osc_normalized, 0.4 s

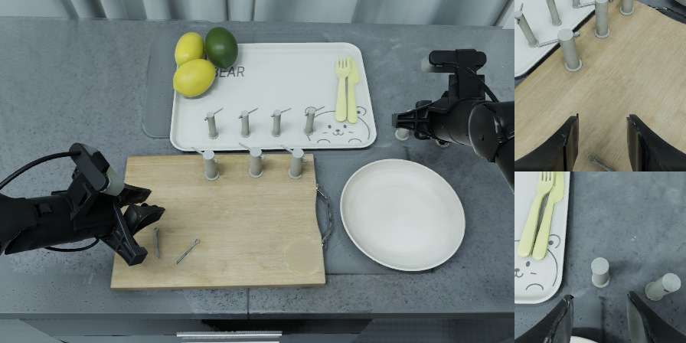R 458 -239 121, 64 6 -76, 8 -100 -1, 35. L 290 173 126, 48 -57 -66, -77 -64 0, 29. Camera 5 11 705, 51 2 -86, 3 -100 -1

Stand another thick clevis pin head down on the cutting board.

[0.020, -0.166, -0.034, -0.009, -0.016, -0.140, 0.28, -0.050, 0.017, 0.031, 0.003, 0.002, 0.039, 0.42]
